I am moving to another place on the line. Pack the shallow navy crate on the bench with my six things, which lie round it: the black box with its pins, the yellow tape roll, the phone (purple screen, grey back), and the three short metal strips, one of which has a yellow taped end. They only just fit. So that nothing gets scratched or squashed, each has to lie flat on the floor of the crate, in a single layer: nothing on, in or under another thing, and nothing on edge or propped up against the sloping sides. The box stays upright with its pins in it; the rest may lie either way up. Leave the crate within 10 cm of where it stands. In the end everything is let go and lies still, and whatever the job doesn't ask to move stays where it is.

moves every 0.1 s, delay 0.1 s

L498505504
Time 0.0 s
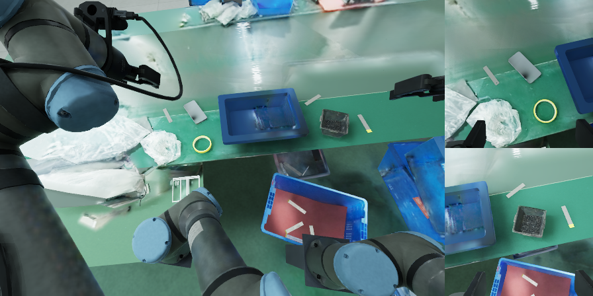C564 R606597323505588548599501489088 L441595343507587549599501485088

L497511507
L492526517498498500500
L489537524497497499500
L484551534493492498485
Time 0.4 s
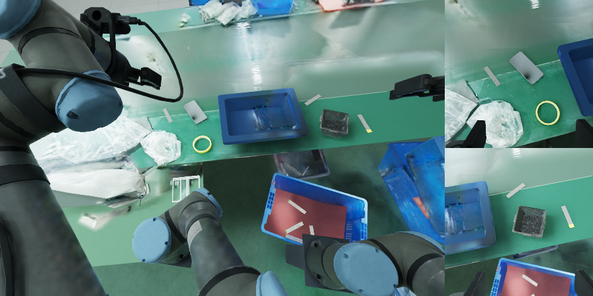C564 R606597323505588548599501489088 L440601347506588548599501486088

L483557537491489498485
L482562540488485498473
L481562539488485498486
L481562539487484497475
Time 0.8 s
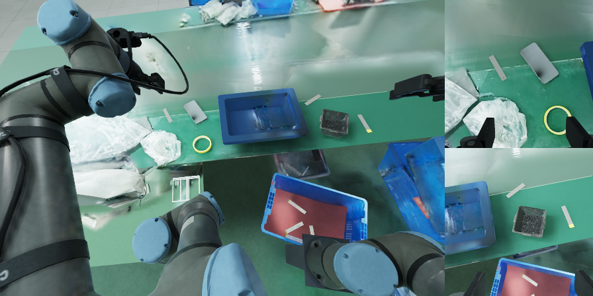C564 R606597323505588548599501489088 L433624362502593536600497502061

L481561539488484497486
L481560540488484498477
L481560540488485498488
L482561540487485498489
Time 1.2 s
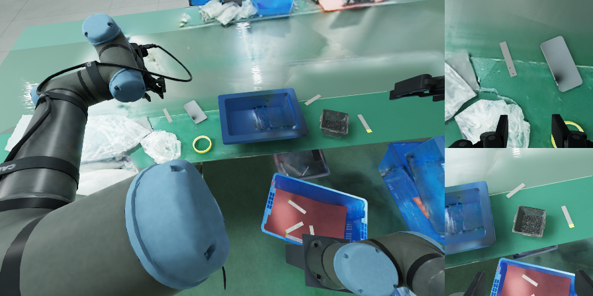C564 R606597323505588548599501489088 L426646376499598521597496523036

L483562539487484497500
L485565534488484498500
L486567529488485498500
L490566521491489498500
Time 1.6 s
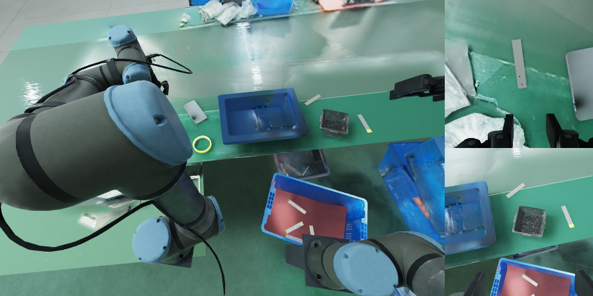C564 R606597323505588548599501489088 L421666387499600507592498539036

L492564516494493498500
L496554508498497499500
L498546504
L500530501
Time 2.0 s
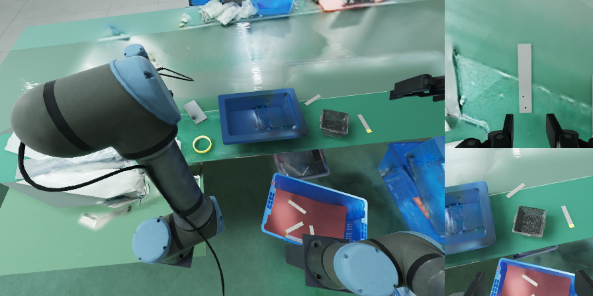C564 R606597323505588548599501489088 L418689393500600501588499547036

L500521501
L500509500
L500505500
hold
